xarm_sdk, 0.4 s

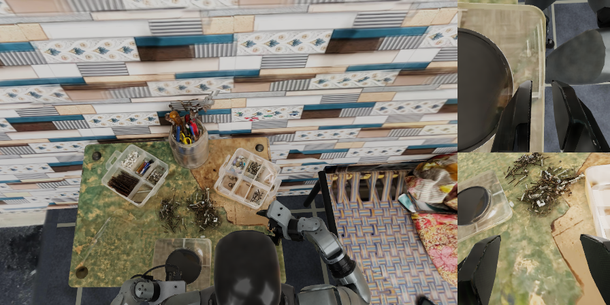R 228 -45 114, 26 83 -50, 89 -41 -22, 64. L 55 171 17, -2 -60 -80, -100 3 0, 16. Camera -38 52 1095, 45 -2 -89, -3 -100 1
right.set_servo_cartesian([227.7, -44.7, 113.8, -156.4, -56.7, 45.1])
right.set_gripper_position(661)
left.set_servo_cartesian([55.3, 170.8, 16.6, -179.7, -36.9, -92.2])
left.set_gripper_position(165)

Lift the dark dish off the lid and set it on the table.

right.set_servo_cartesian([214.3, -20.1, 103.2, -162.4, -55.2, 55.2])
right.set_gripper_position(658)
left.set_servo_cartesian([63.4, 178.6, 35.2, -179.9, -36.9, -91.6])
left.set_gripper_position(244)
